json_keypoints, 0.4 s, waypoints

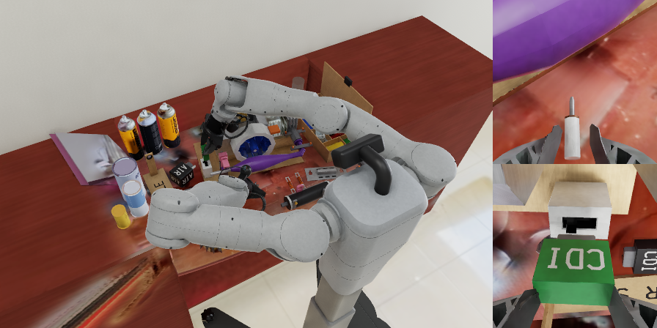R 550 204 135, 13 42 -90, -98 20 -5, 44. L 391 102 50, 46 -54 -70, -76 -64 0, 23. Camera -363 525 1178, 57 -31 -76, -48 -88 0
{"right": {"points": [534.1, 153.1, 243.2, 581.3, 197.1, 136.9, 518.4, 210.1, 133.9]}, "left": {"points": [335.9, 167.1, 134.5, 374.3, 87.7, 50.3, 407.6, 115.7, 50.3]}}

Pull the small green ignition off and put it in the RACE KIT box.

{"right": {"points": [547.4, 136.7, 275.0, 593.9, 197.6, 182.0, 575.3, 204.3, 179.2]}, "left": {"points": [335.9, 167.2, 134.3, 374.2, 87.7, 50.1, 407.9, 116.1, 50.1]}}
